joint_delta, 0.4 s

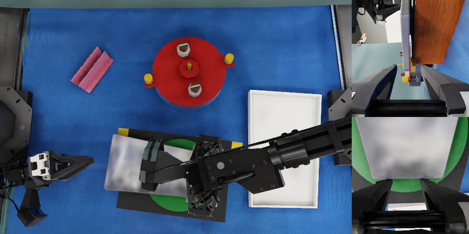R joints 16 21 3 0 65 22, -122 -52 100, 0 0 -100, 99 -14 -1, 40. L joints -66 32 71 103 89 -103, -89 209 84, 18 -98 -1, 0 1 -100, 34. Camera -141 -7 792, 21 2 -98, 1 -100 -2

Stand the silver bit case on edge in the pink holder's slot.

R489523468498505489499 L500500500500500500499
